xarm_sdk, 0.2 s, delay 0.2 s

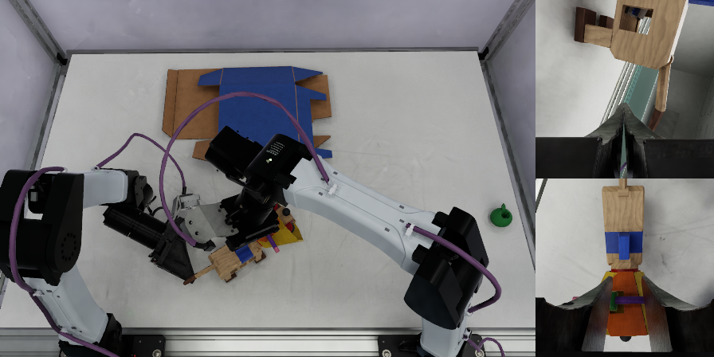R 204 43 144, -23 39 -89, 84 54 1, 31. L 145 160 52, -37 -83 -41, -20 -36 91, 0. Camera -25 -3 869, 42 1 -91, 0 -100 -1
right.set_servo_cartesian([204.0, 42.7, 143.9, 179.2, -26.8, 123.0])
right.set_gripper_position(299)
left.set_servo_cartesian([145.5, 160.4, 52.4, 114.4, -2.2, -24.8])
left.set_gripper_position(0)

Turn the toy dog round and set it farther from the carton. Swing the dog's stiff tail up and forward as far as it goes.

right.set_servo_cartesian([197.9, 44.5, 141.0, 180.4, -27.7, 122.4])
right.set_gripper_position(306)
left.set_servo_cartesian([139.1, 150.2, 48.7, 115.1, -4.6, -24.4])
